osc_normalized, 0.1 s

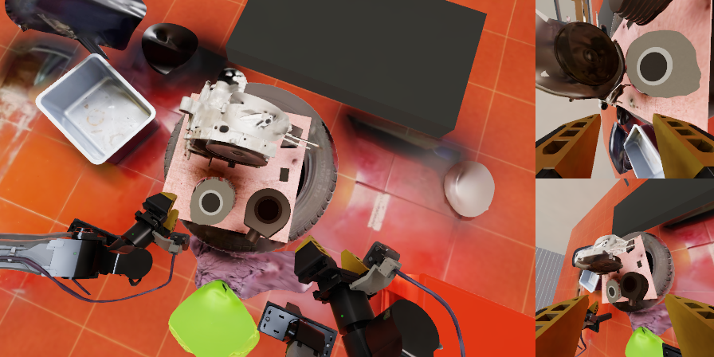R 229 -249 332, 68 44 -59, 3 -82 -57, 92. L 188 109 148, 84 -20 -50, -51 -1 -86, 62. Camera 212 -136 834, 19 7 -98, 37 -93 0

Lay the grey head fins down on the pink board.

[0.001, -0.004, 0.000, 0.000, 0.000, 0.000, -0.99, 0.027, 0.043, 0.052, 0.008, 0.065, 0.022, -0.99]
